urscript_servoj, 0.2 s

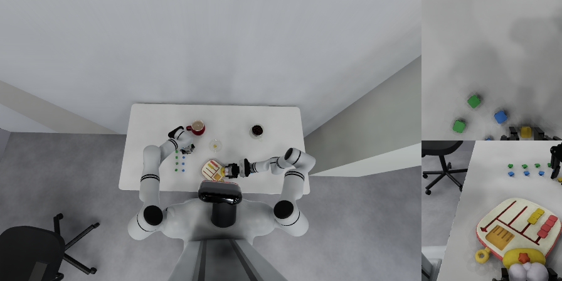R joints 56 89 -32 67 58 39 -172, 235 -86 26, 3 70 -71, 100 -4 0, 52. L joints -65 -103 153 41 99 57 109, 375 160 17, 0 0 -100, 49 -87 0, 27. Camera 46 22 1264, 30 -1 -95, -3 -100 0
servoj([0.9844, 1.5503, -0.5620, 1.1647, 1.0117, 0.6851, -3.0068]) # right
rq_move(41) # right
servoj([-1.1320, -1.8033, 2.6770, 0.7106, 1.7198, 1.0009, 1.9106]) # left
rq_move(144) # left

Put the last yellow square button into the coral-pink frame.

rq_move(64) # right
servoj([-1.1327, -1.8081, 2.6752, 0.7047, 1.7181, 0.9984, 1.9164]) # left
